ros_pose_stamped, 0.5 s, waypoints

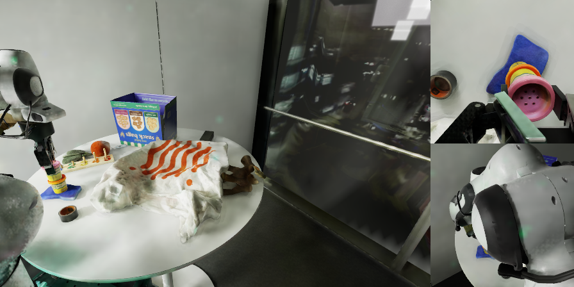R 296 342 109, -2 0 -100, 58 81 -1, 51. Camera -23 -373 497, 82 36 -44, 41 -91 2
pose: {position: {x: 0.2961, y: 0.3418, z: 0.1087}, orientation: {x: -0.307, y: -0.952, z: 0.002, w: 0.009}}
gripper: {position: 0.0505}

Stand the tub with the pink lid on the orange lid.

pose: {position: {x: 0.2980, y: 0.3394, z: 0.1004}, orientation: {x: -0.306, y: -0.952, z: 0.000, w: 0.002}}
gripper: {position: 0.0098}
